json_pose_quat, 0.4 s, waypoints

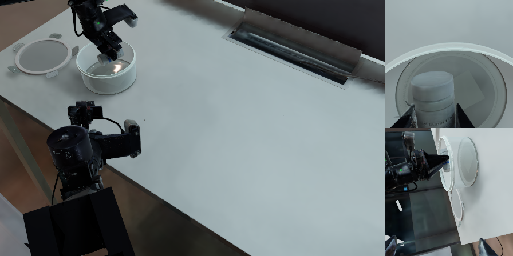R 280 91 150, 69 68 -26, -25 -10 -96, 67. L 508 291 70, 21 -5 -98, -23 -97 0, 32. Camera 4 -390 748, 50 39 -77, 62 -78 0
{"right": {"position": [0.280, 0.091, 0.150], "rotation": [0.574, -0.714, 0.343, -0.206], "gripper": 0.067}, "left": {"position": [0.508, 0.291, 0.070], "rotation": [0.014, 0.987, -0.117, 0.110], "gripper": 0.032}}

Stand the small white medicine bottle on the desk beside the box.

{"right": {"position": [0.280, 0.091, 0.151], "rotation": [0.571, -0.716, 0.343, -0.208]}, "left": {"position": [0.505, 0.292, 0.131], "rotation": [0.026, 0.974, -0.118, 0.192], "gripper": 0.018}}
